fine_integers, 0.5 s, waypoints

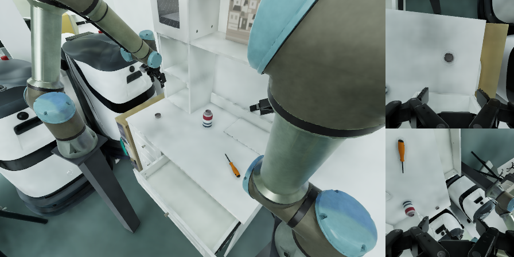R 332 -203 434, 0 81 -59, -73 40 55, 88. L 588 429 247, 12 1 -99, 25 97 4, 88. Camera -261 -226 870, 65 31 -70, 43 -90 0
33197,-20337,43423,-10012,23104,11784,8760,58783,42907,24667,3918,30008,325,8751

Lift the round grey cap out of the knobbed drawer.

33218,-20337,43429,-10012,23106,11783,8750,55524,43718,8759,5201,30966,-31,8756
